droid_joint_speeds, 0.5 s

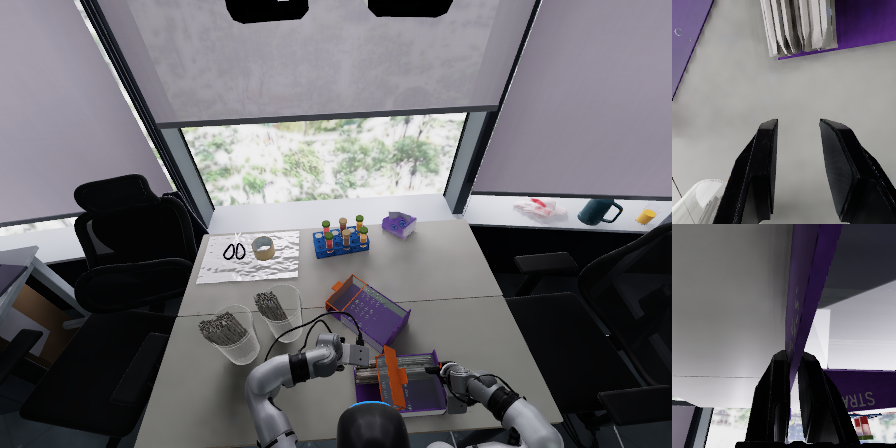R joints -82 -103 86 -26 -55 -33 29, 256 -237 78, 46 2 -89, -2 100 1, 5. L joints -97 48 -74 -15 -26 66 -60, 280 45 104, 10 -17 -98, -98 15 -13, 24. Camera -48 46 1020, 69 -1 -72, -4 -100 -3

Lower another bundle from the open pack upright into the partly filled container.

[0.00, 0.00, 0.00, 0.00, 0.00, 0.00, 0.00, 1.00, 0.26, -0.14, 0.24, 0.06, -0.15, 0.13, 0.21, 0.69]
